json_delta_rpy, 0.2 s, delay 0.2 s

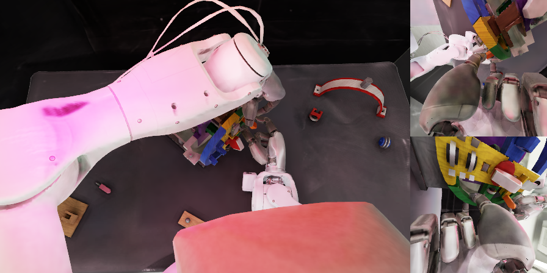R 494 -44 93, 71 70 5, -66 64 40, 12, tips -43 -84 195, -42 -103 195, -25 -78 97, -5 -81 91, 14 -87 81. L 455 -45 206, -15 15 -98, 73 -65 -21, 21, tips -45 79 195, -44 108 194, -27 76 99, -5 79 94, 13 84 84. Camera 175 75 803, 37 -1 -93, -3 -100 0

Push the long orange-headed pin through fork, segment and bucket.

{"right": {"position": {"x": 1.2, "y": -1.1, "z": 3.3}, "rotation": {"roll": -2.0, "pitch": -2.2, "yaw": 0.0}, "grip": 0.00}, "left": {"grip": 0.26}}
